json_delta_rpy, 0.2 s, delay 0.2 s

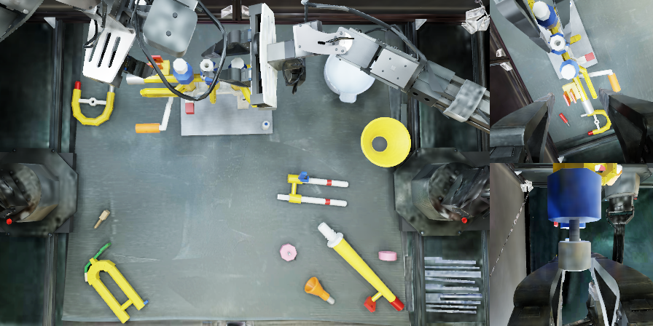R 207 44 290, 1 89 -46, -100 -1 -4, 20. L 204 114 352, -4 -30 -95, -95 32 -6, 48. Camera 1 -5 857, 8 -2 -100, 0 -100 2

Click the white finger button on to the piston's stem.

{"right": {"position": {"x": 1.3, "y": 0.2, "z": -1.7}, "rotation": {"roll": -0.5, "pitch": 0.4, "yaw": 0.1}, "grip": 0.00}, "left": {"grip": 0.78}}
